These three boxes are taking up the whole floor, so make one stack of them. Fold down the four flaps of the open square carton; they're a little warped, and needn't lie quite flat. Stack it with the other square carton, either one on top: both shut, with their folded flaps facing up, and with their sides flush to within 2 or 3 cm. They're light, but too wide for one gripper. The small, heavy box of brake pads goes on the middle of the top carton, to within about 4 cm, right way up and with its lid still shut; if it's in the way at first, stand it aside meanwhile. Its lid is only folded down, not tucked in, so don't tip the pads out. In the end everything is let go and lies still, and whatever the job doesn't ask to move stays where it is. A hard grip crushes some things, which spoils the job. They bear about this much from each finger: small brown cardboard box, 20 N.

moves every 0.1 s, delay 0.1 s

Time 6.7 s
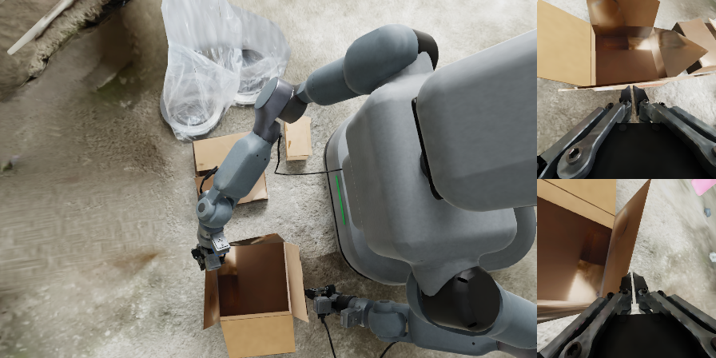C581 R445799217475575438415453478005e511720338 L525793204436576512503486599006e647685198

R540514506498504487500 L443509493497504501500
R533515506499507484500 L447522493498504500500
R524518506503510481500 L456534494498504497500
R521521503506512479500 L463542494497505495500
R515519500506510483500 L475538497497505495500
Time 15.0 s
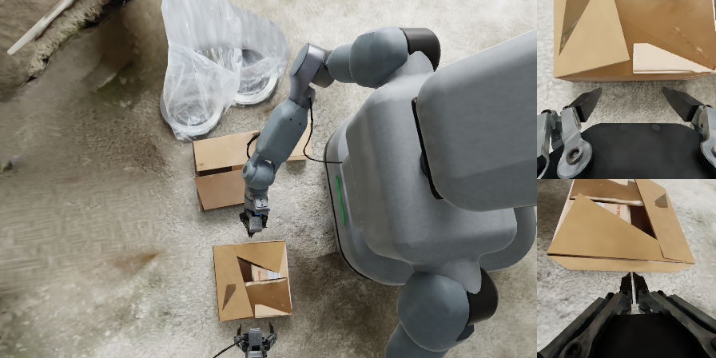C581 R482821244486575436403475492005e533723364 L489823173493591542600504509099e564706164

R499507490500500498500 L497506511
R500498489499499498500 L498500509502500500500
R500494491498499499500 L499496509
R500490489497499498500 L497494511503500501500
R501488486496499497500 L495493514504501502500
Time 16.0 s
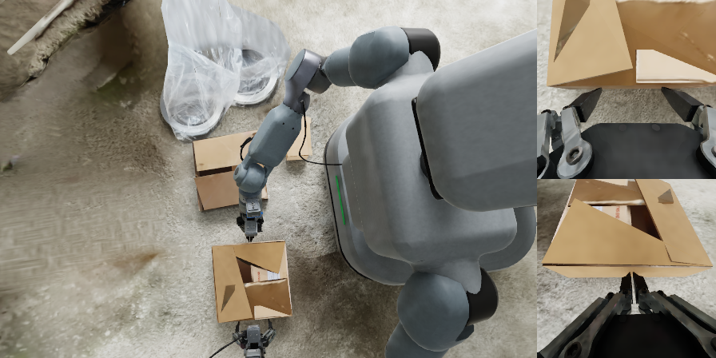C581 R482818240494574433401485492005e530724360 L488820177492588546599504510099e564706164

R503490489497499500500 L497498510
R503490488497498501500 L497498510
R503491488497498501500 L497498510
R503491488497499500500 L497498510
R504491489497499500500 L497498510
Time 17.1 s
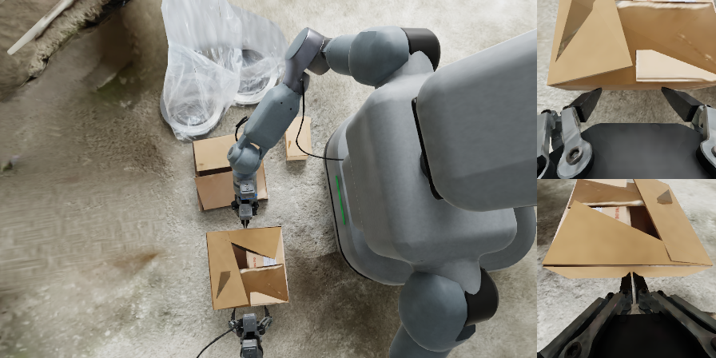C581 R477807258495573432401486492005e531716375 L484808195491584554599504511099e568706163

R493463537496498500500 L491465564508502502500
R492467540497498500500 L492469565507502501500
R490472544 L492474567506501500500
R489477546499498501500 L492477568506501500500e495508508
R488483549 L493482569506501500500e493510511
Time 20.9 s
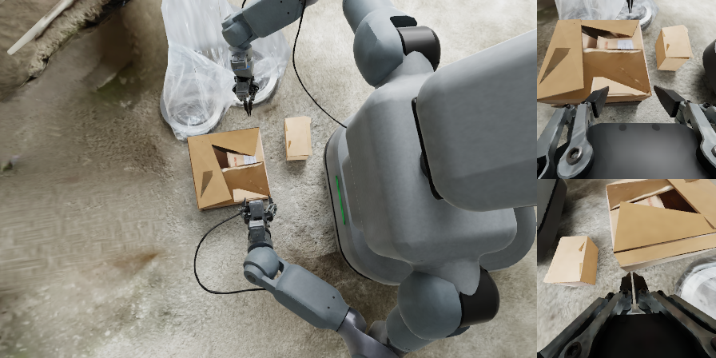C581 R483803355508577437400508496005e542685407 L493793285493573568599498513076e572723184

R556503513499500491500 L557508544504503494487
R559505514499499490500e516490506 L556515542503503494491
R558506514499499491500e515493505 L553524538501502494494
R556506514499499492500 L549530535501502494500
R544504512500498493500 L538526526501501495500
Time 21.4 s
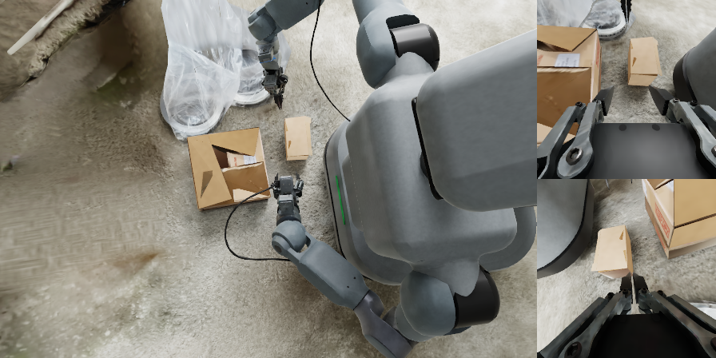C581 R514805363521573435403524496005e550679412 L521801308503570572599488508061e582727192

R534503509500498494500 L527520518500501497500
R517501505 L513510509
R507501504 L506503503
R500500502 L502501499
hold
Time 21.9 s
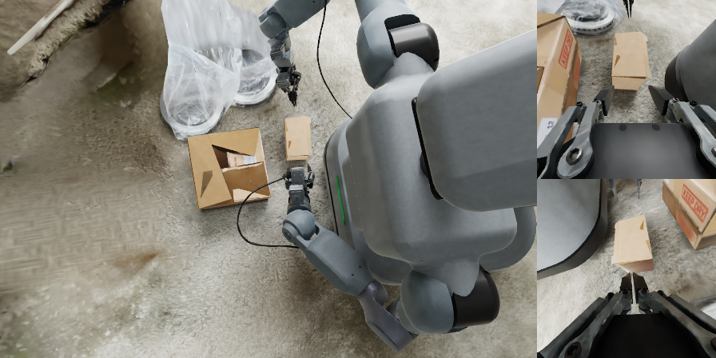C581 R522806365526572436404529494005e552678412 L527806313505570572599485507061e584728197

hold
hold
hold
hold
hold
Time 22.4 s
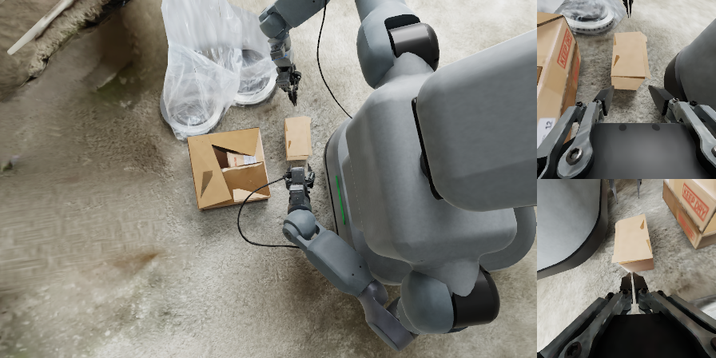C581 R523806365526572436405529494005e552679412 L528806313506569572599485507061e584728197

hold
R501511499501500500500 L501514501502499499500
R501522498503500499500 L502528501503499498500
R502529493503501498500 L503536503503499497500
R500530492 L501533506503500498500
R500527491 L498527507503499499500
R500522490501500499500 L497522508503499499500
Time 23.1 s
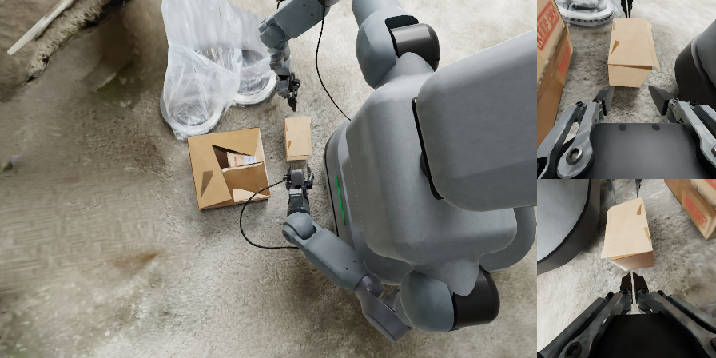C581 R523817363527574438405531495005e551687408 L528818315506565576598483507061e582730202

R500513489 L499513511504499499500
R500507487500501499500 L497506513504499500500
R501501488499500499500 L497499512504500500500e490501503
R500497488498500499500 L497494510504500500500e490500499
R499495489498500500500 L497493508503500501500
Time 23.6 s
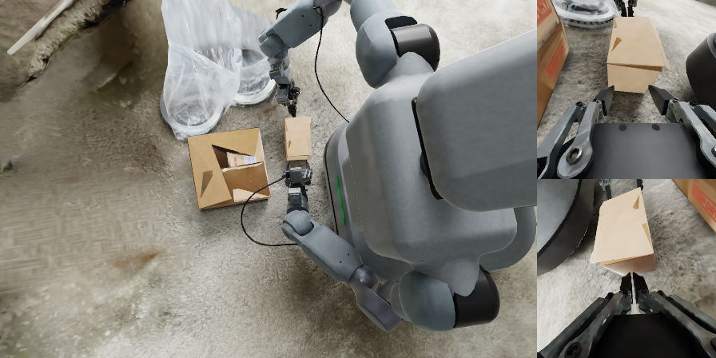C581 R523822358528573438406532496005e551692405 L527822321505559581598482507061e579732207

R499495490498500500500 L499493508503500501500
R498494487496501500500 L499489511504500500500
R497493483495501500500 L498484515505500500500
R497492481494502500500 L497478518504500501500
R497490479494502501500 L497473522504501501500e494499497
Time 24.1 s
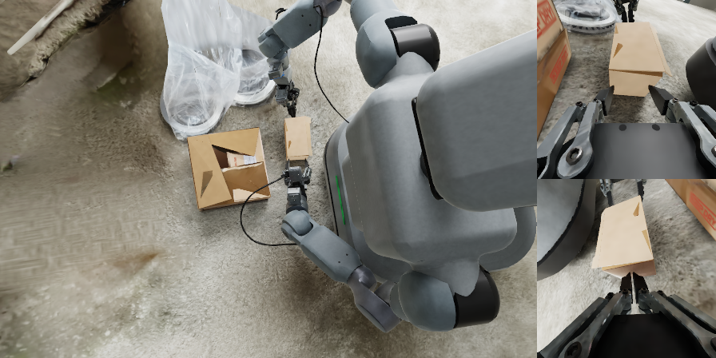C581 R523820356528572437406533496005e551692405 L527821321505558582598482507061e578732206

R498485482494501501500 L498468521504501501500e494499494
R498480484494501501500 L499465519504502501500
R498485483495500501500e506499501 L498470519504501502500
R499492482495500501500e505504498 L499477519505501502500
R499496482495500500500 L500481518505501501500
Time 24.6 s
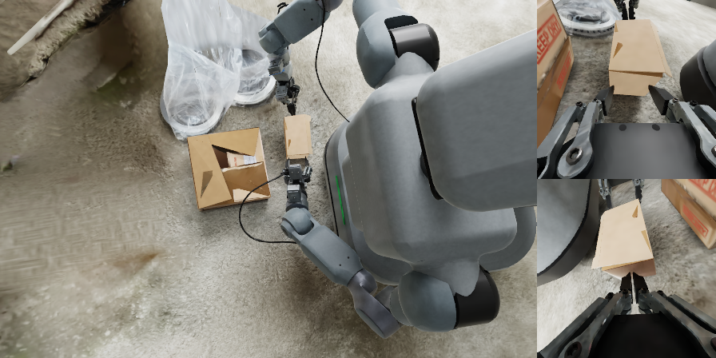C581 R522816357526571435406533498005e552689407 L526816322505560580598482508061e578731203

R500496481496500500500 L500482517505501501500
R499496482496500501500 L500482518505501501500
R499496482496500501500 L500481518505501501500
R500495482496499501500 L500481518505501501500
R500495482496500501500 L500481518505501501500
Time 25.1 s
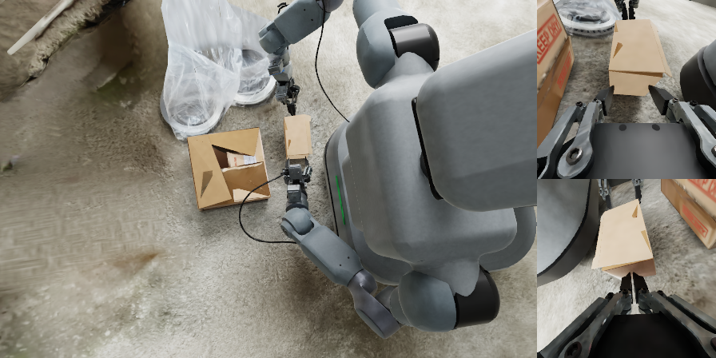C581 R522816357526571434406533498005e553689407 L526816321505560580598482508061e578731203

R500496482496500500500 L500481518506501501500
R499496482496500500500 L500481518506501501500
R499496482495500500500 L499481518505501501500
R499496482495500501500 L499481518505501501500
R499496482496500501500 L499481518505501501500
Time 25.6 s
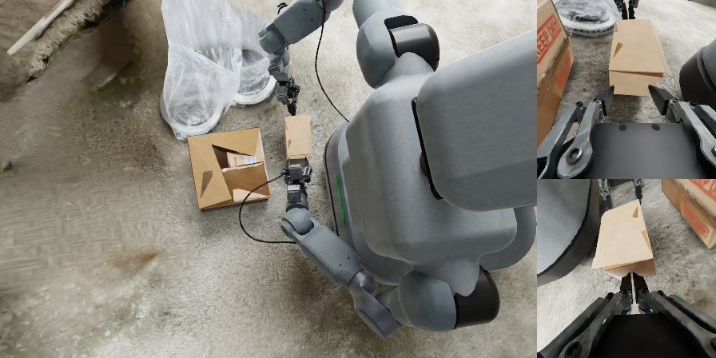C581 R522815357527571434406533497005e553689407 L527816321505560580598482508061e578731203

R499496483496500501500 L499481519505501501500
R499496483496500501500 L499481519505501501500
R499496483496500500500 L499481519506501501500
R496489480495500501500 L497472519506501502500
R494482478493501502500 L494464519506501503500
R490472476491501503500 L489453518506501503500
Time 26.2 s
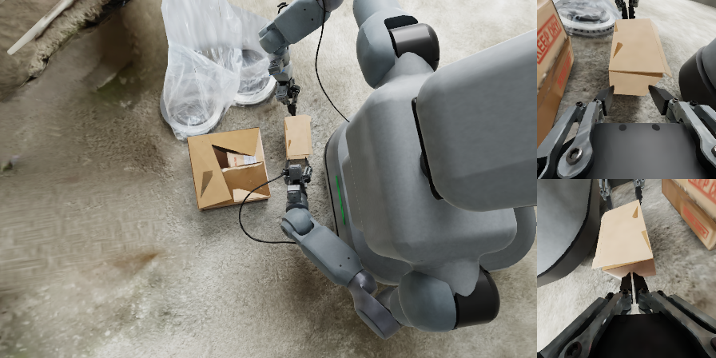C581 R522814356526570434406533498005e553688407 L526815321505560580598482507061e578730202

R488465475490502503500 L488446518506502503500
R486459474489502504500 L487441516506502503500
R485457474489502504500 L486439514506502503500
R485457475489502504500 L487439513506501502500
R485457476488501504500 L487440512507501502500
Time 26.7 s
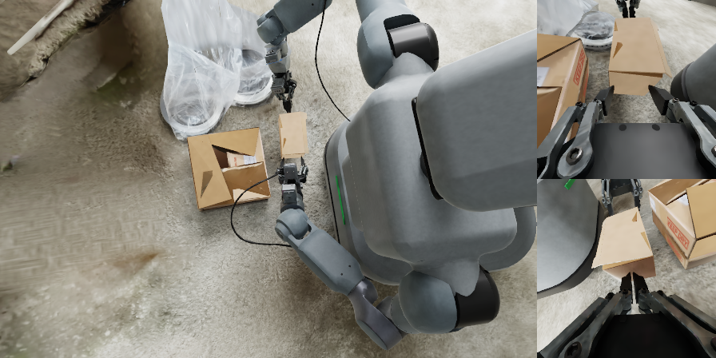C581 R516799354520565426404529499005e553679412 L520800318504561579598484508061e577729197

R485458476489501504500 L486442511507502502500
R483459476490501505500 L484444509507502502500
R478461475490501506500e502491503 L480447506507502502500
R475464474490501506500e503497501 L478451503507502502500
R471469472492500507500 L474458501506502502500
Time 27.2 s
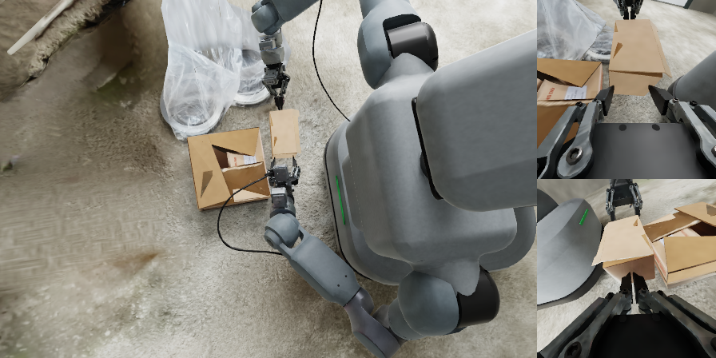C581 R507782350514557419402522498005e552671415 L511783314504560580598484507061e573727192

R469472472493500508500 L472463500506501501500
R466477471494499509500 L469469498505501501500
R465481469495499509500 L468475497504502501500e473496498
R464486467497499509500 L467482496502502501500
R464488466498499509500 L467485495
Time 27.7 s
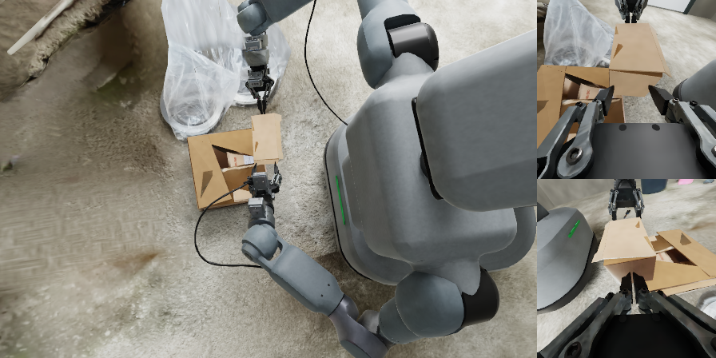C581 R492774343508556417401510497005e551673414 L496775307503559581599484507061e564725189

R464489466499498509500 L467486496501502500500
R463489467499498509500 L465486498500502500500
R462489467500499508500e493524489 L465485499500502501500
R464490466500500508500 L466487498500503501500
R468493467499500507500 L470491500500503501500
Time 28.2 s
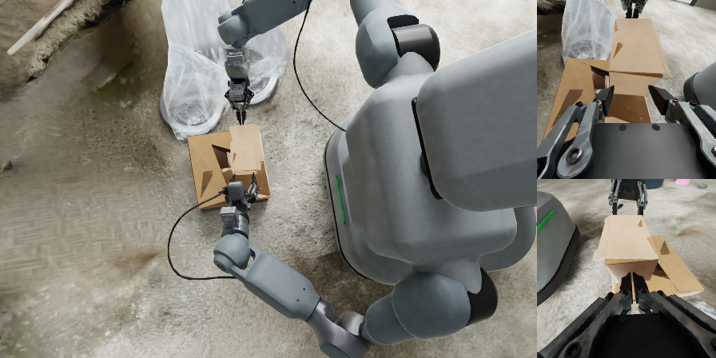C581 R473774332501562422400497497005e547683409 L477775297505564577598484507061e549721189

R472496470499499506500 L474494504500503501500
R478502473500499504500 L482498507500503500500
R483506474500500503500 L485499510501503501500
R488508476499500503500 L489501513501503501500
R492508477498499503500 L493502516501503501500
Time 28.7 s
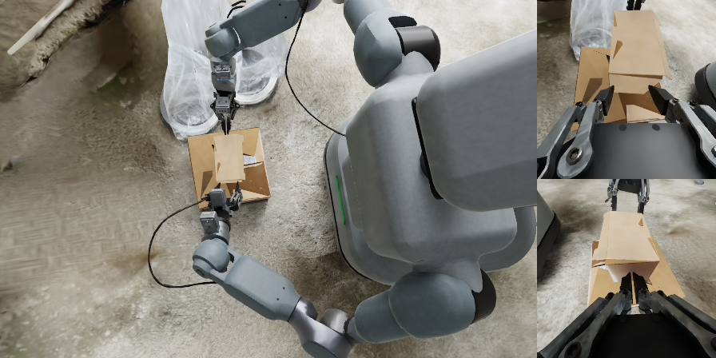C581 R463779327496567426400491497005e543690405 L467781292506569573598484507061e540719192

R497507479499499502500 L498499519501503501500
R499506480500499502500 L501497521502503500500
R501503480 L502493522503503501500
R500499478498498502500 L501493521502503501500
R500498479498499502500 L501491521503503501500e490497505
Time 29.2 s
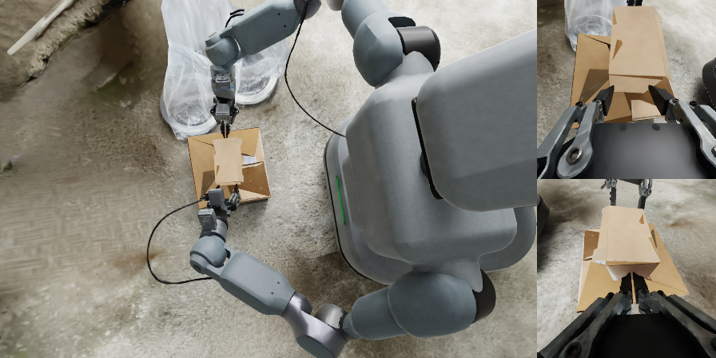C581 R461786327495571430401489497005e542693403 L466788291507572569598483507061e537718194

R500497479498499502500 L501489521503503502500e491496504
R501498482498499501500 L502490518503503502500
R504499485499499500500 L502490516502503501500
R504498485 L502490516502502501500
R504497484497498500500 L503489517503502501500
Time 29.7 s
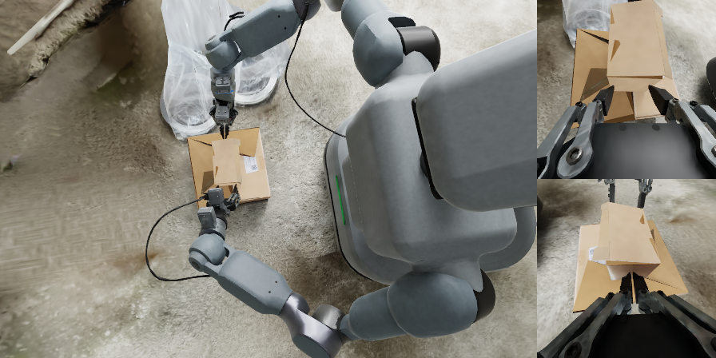C581 R460788327493574433401488497004e542693403 L465790291507574567598484507061e535717194

R505496484497498500500 L504489516503502501500
R505496484497498500500 L503489516503502501500
R504496484497498500500 L503489516504503501500
R504496484497498500500 L503489516504503501500
R505496484496498500500 L503489516503502501500
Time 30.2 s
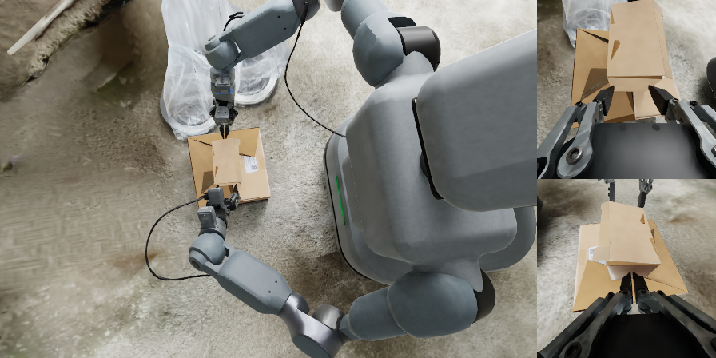C581 R460788327493574433401488497004e541693403 L465790291507574567598484507061e535717194

R505496484496499500500 L503489516503502500500
R504496484497499500500 L503489516504502501500
R504500491498499499500 L502494510502502501500
R503504498500499498500 L501499503499501501500
R503499511501499497500 L501494490
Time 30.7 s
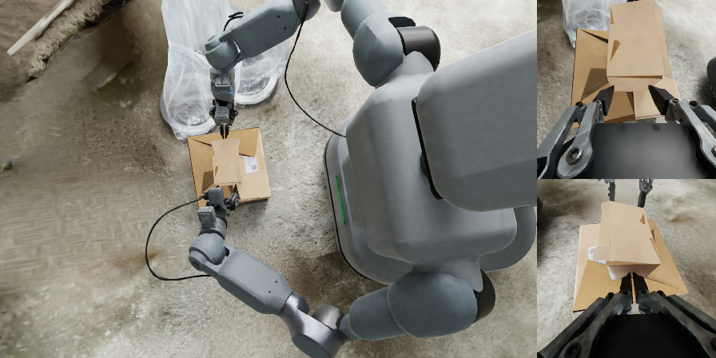C581 R460788327494574433401489497004e541692403 L465790291507574566599484507061e535717193

R502493524501500497500 L500488477
R500470535501499498500 L496467466
R499449538500498498500 L493447464501501501500
R500452531500497499500 L493448474503502502500
R503465523501497499500 L496462479
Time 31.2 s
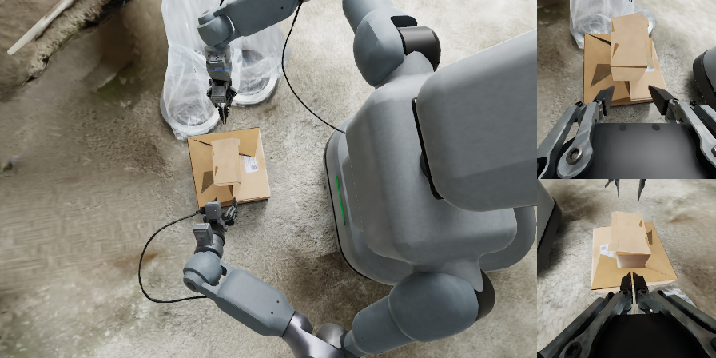C581 R461774340499574433400494494004e541684408 L465776278508574567599485505061e537712183

R504483510 L500482489
R501495503 L498492497e496493493
R501500498 L500497502e496495497
R501500498
R501501498
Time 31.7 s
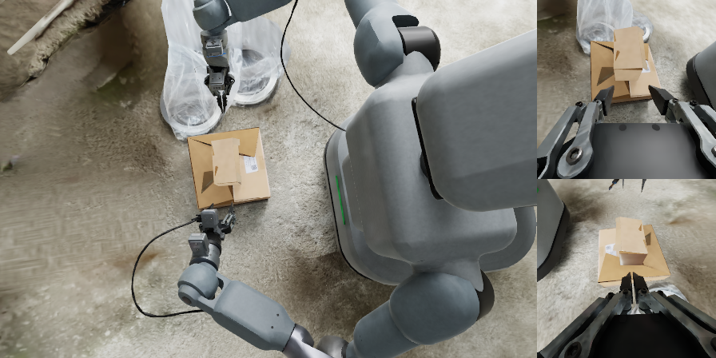C581 R462768345501575434400494492004e542678411 L464769274508573568599485505061e537708178

R501501498
hold
hold
hold
hold
R501500500500500500540 L500500500500500500540
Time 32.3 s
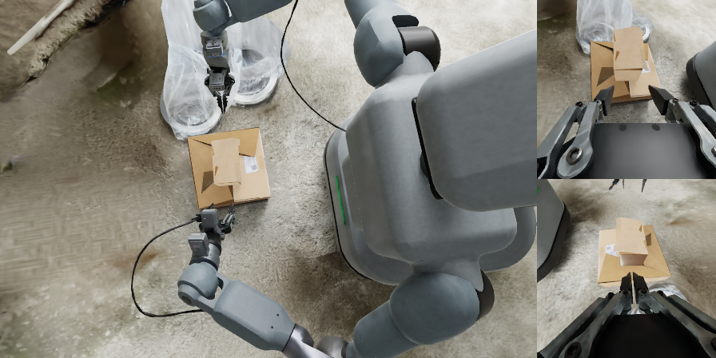C581 R462768344501575434400495492004e542678411 L464769274508573568599485504061e537708178

R500500500500500500540 L500500500500500500540
R500500501500500500540 L500500500500500500530
R499499501500500500540 L500500500500500500511
R499499500500500500540
R499500500500500501540
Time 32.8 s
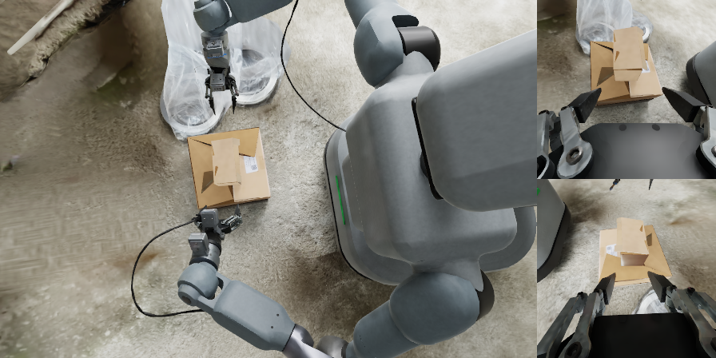C581 R462768344502575434400495491066e542678411 L464769274508573568599485504101e537708178

R500500501500500501526
R500500501500500500513
hold
hold
hold
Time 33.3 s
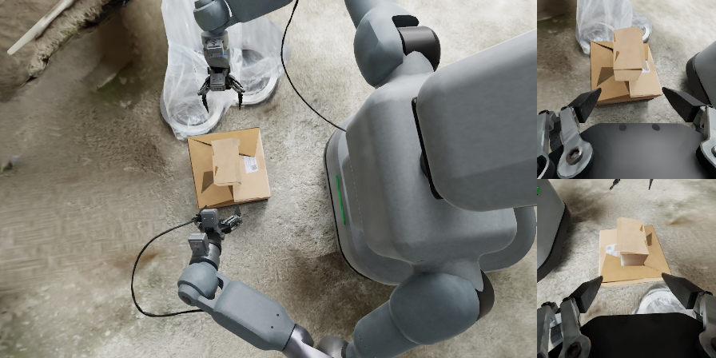C581 R462768344502575434401495491100e542678411 L464769274508573568599485504101e537708178

hold
hold
hold
hold
hold
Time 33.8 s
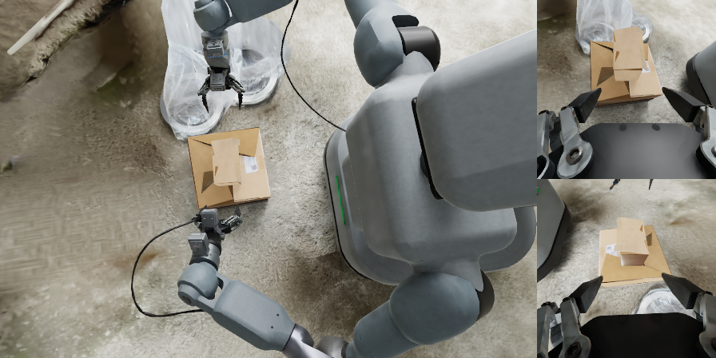C581 R462768344502575434401495491100e542678411 L464769274508573568599485504101e537708178

hold
hold
hold
hold
hold
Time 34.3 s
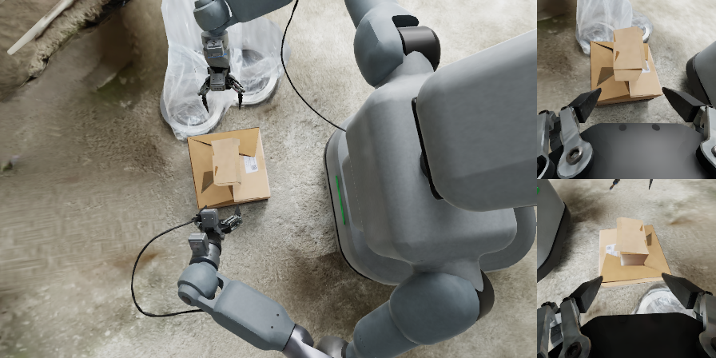C581 R462768344502575434401495491100e542678411 L464769274508573568599485504101e537708178

done
